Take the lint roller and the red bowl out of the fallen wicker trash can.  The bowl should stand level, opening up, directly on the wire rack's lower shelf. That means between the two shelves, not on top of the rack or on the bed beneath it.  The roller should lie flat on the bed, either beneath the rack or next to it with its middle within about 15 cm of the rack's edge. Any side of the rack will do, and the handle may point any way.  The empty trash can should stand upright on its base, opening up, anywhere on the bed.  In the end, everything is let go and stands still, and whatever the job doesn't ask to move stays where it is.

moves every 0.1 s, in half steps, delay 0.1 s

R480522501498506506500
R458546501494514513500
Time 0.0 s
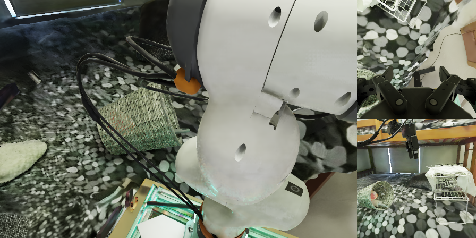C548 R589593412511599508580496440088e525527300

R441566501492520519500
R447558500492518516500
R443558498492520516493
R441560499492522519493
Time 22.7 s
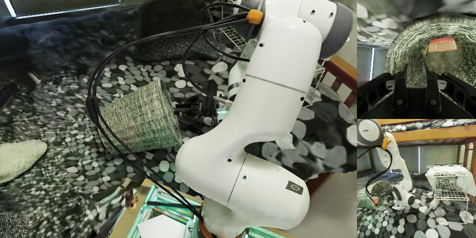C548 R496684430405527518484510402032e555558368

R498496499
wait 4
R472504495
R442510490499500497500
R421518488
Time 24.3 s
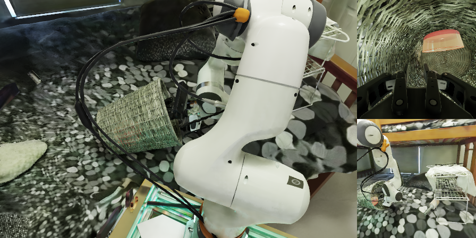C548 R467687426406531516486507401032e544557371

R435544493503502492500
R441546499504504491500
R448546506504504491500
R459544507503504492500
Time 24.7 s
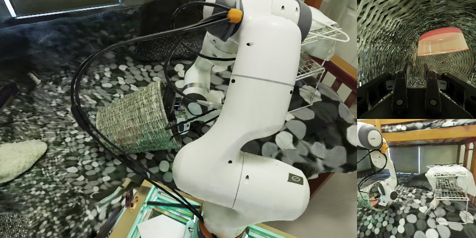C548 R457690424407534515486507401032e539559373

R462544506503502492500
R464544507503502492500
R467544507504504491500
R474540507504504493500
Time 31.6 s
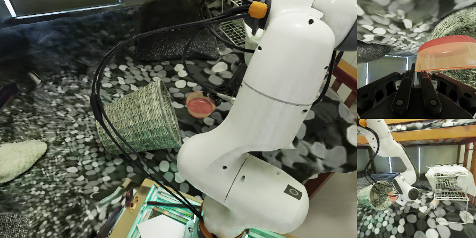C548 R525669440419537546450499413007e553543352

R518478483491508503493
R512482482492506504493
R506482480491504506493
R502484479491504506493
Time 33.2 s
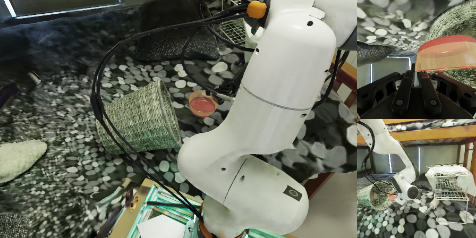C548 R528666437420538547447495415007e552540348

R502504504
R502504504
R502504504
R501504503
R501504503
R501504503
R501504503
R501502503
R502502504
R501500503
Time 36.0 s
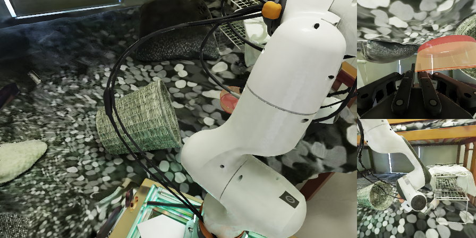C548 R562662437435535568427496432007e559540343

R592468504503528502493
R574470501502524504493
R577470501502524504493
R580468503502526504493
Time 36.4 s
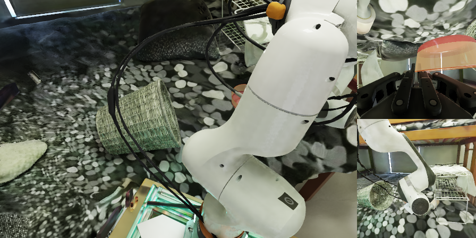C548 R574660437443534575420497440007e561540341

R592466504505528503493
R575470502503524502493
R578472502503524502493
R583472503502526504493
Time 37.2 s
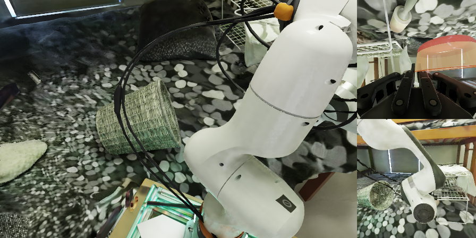C548 R598654437459531586410497458007e564540338

R596478504502528504493
R582484504503524502493
R586488505502524504493
R589490504501526503493
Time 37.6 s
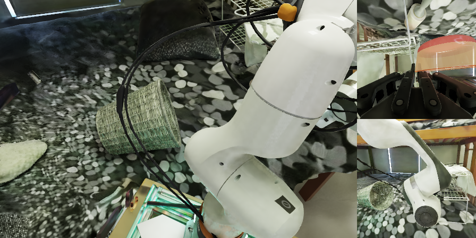C548 R609651437467529590406497467007e565540337

R600488505501528503493
R583492505501524503493
R587492510501526503493
R592492514501528503493
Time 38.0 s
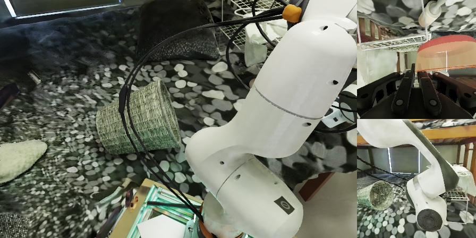C548 R621648437476527593403496476007e567541337

R590492517501526503493
R590492531501526503493
R590492546501526503493
R574496569499524504493
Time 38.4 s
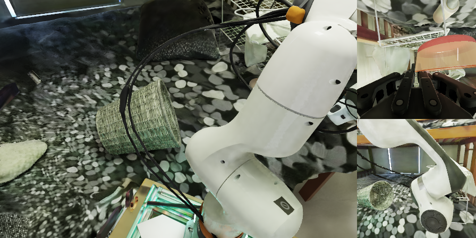C548 R633646439486525596401496486007e569543338

R555500590498520503493
R532504577498516503493
R514508584496512502493
R504510587496510502493
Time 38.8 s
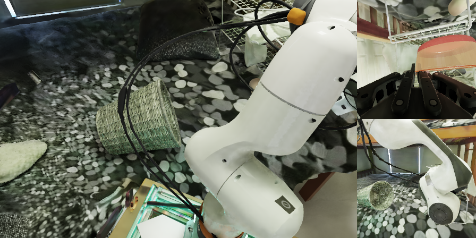C548 R640645449492525597400495493007e571546342

R501508588498508503493
R496510596498508503493
R495514598496508502493
R495516586497508501493
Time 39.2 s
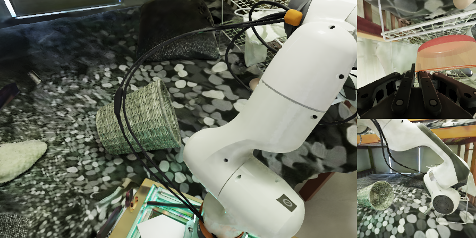C548 R638645461493525597400495494007e571549347

R491524578494506501493
R489532570492506502493
R495528550493508503493
R493534539492508502493
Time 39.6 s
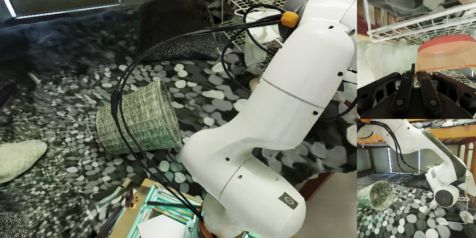C548 R635647472493527596400495494007e571553352

R494536527492508502493
R491536520492508502493
R494528516493508500493
R496524514493508500493
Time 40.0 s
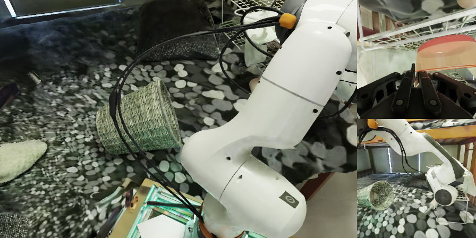C548 R633652475493529595400495494007e572555355

R496520514493506500493
R494520513494506498493
R494522513493506500493
R492524512493506500493
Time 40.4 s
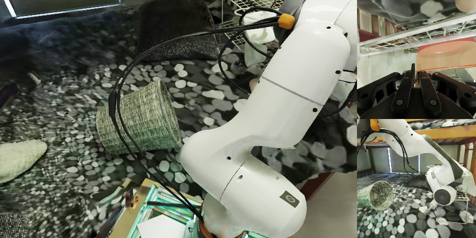C548 R632654477493531595400495495007e571556356

R492524512493506500493
R495520511496506499493
R497516508496508499493
R499516504496508499493
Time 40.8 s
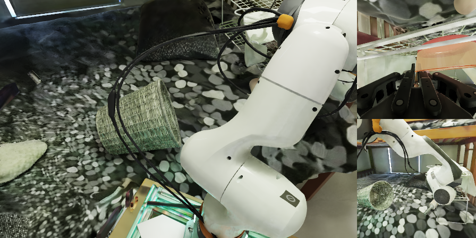C548 R631656478493532594400494495007e571557357

R502514504496506499493
R502510504496506499493
R503510502496506499493
R502508501497506498493
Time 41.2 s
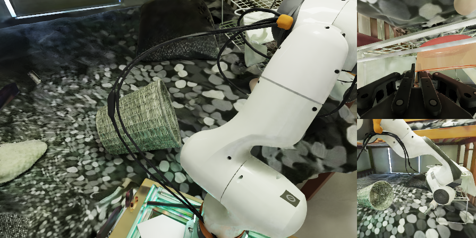C548 R630657478494533594400494496007e571557357

R500506500
R500506500
R498506499
R499506497
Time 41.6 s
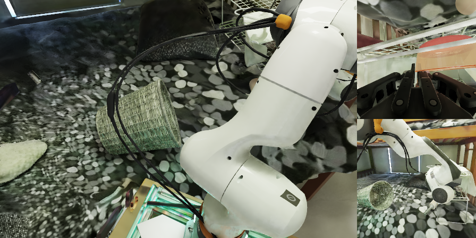C548 R631657479496534594400494498007e571557358

R498506496
R498506496
R498506496498498499531
R498506496498498499531
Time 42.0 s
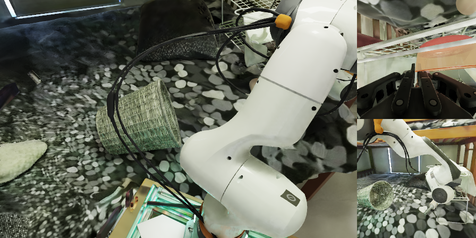C548 R631657479497534594400494498007e571557358

R498504496500498500529
R498500499500498500519
R498494499500500500509
R500492500
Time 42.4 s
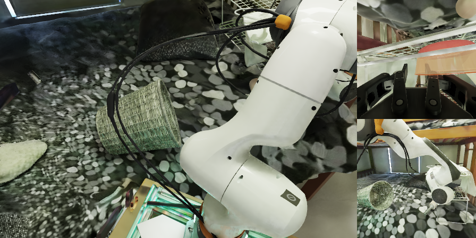C548 R631659478497535594400495498037e571557358

R500492500
R500492500
R500492500
R500492500
R500492500
R500492500
R498494499
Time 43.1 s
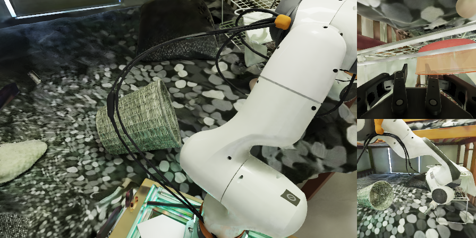C548 R631658478497534594400495498037e571557358

hold
hold
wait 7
R499484480506500506500
R500466461511502509500
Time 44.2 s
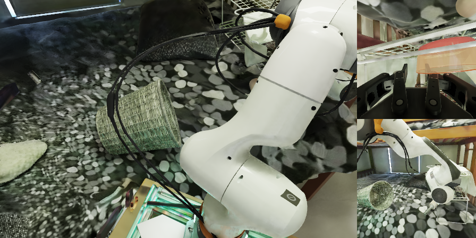C548 R631658478497534594400495498037e570557357

R496454437513498509500
R493446418516496506500
R492452422514496504500
R481458417511492498506
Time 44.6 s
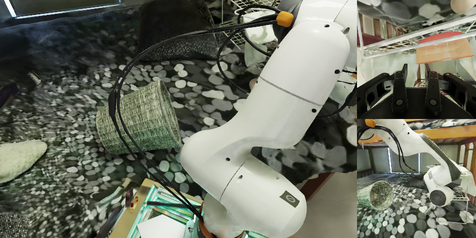C548 R631653471496530595400492498037e570552353

R473462414510486492507
R468464408509484487505
R474472427508486488500
R471470425509486487500
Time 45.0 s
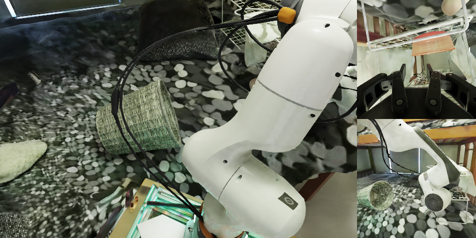C548 R629649459492528596400493494043e568546346

R464470425511482483500
R462470424512482482500
R451468422516478480506
R440466424520474477506
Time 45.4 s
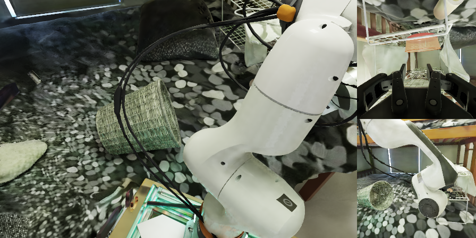C548 R624646448487526596401500486044e566542341

R450472445518478481505
R440476457521474480500
R427476468526468476500
R441482480522474481500
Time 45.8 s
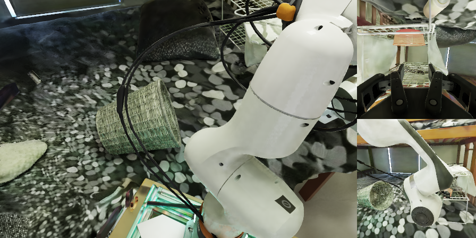C548 R615643440477520595404510475049e564539336

R437484482523474480500
R430484482527470477500
R446484488523476480500
R442486485526474479500
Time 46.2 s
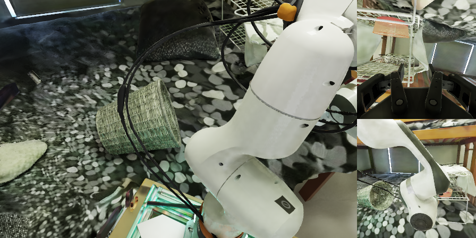C548 R604642437465513593410521463050e564539336

R433486484527470477500
R448490487524476482500
R443492488525474481500
R433492489529470478500
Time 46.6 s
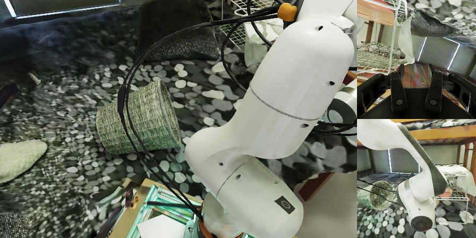C548 R594640435454507588417533454050e564539336

R447496493524474482500
R441496494527472482505
R432496493529470478505
R447498496524474482500
